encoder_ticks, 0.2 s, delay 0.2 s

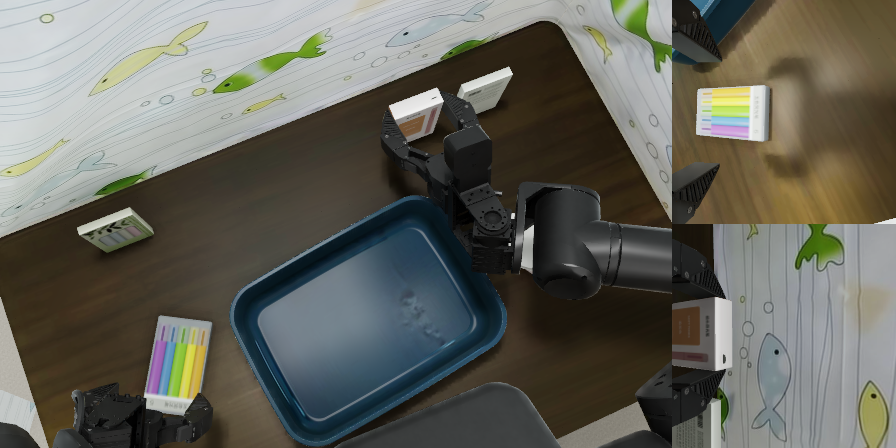R joints -15 -62 51 -128 -64 3 -57, 495 -217 111, 91 0 -42, 0 -100 0, 76. L joints -67 90 -80 -146 -58 -50 -51, 254 252 78, 30 -17 -94, 48 88 -1, 105. Camera 161 37 1032, 23 -9 -97, -37 -93 0
1878,1344,2631,597,1323,2079,1405,76,1285,3074,1133,387,1384,1481,1467,105

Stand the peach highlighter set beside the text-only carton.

1880,1348,2633,605,1329,2075,1409,68,1286,3075,1132,387,1384,1481,1468,105
